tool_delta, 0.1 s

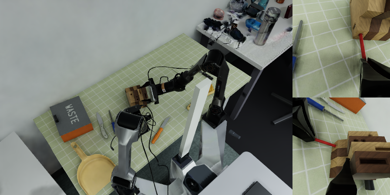R -19 1055 832, -84 53 12, -25 -57 78, 64. L -50 1120 718, -13 70 71, 95 -13 30, 6. Camera 1147, 0 79 61, 100 0 0

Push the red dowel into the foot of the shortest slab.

R500500500500500500489 L508501508500500501494
